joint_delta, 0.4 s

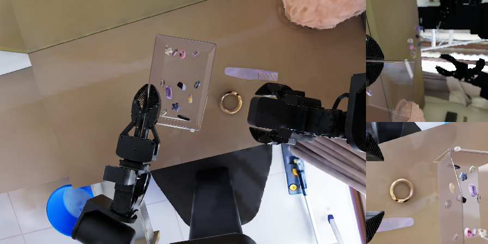R joints -62 -80 97 -148 -62 51 -5, 189 -157 140, 6 40 -92, 93 -35 -9, 71. L joints 40 28 -28 -117 5 -13 15, 286 66 159, 90 -37 -21, -37 -93 8, 3. Camera 294 -64 855, -13 10 -99, -21 -98 -8

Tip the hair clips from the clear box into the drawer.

R500500500500500500500501 L521524512484488496501497
